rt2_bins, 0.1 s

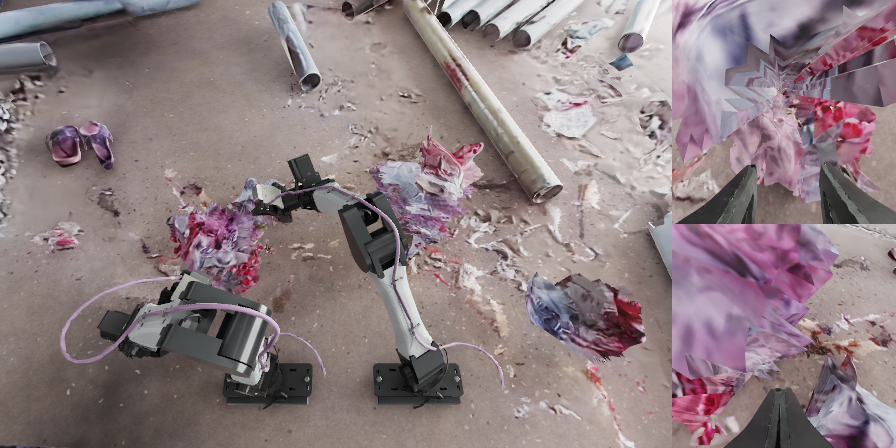R 413 234 124, -10 92 -38, 93 22 28, 0. L 194 338 132, 86 -18 -48, -35 -88 -31, 32. Camera -144 19 915, 55 0 -84, 0 -100 0

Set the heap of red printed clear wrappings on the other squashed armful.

0 128 128 128 128 128 128 255 127 128 128 128 128 128 164
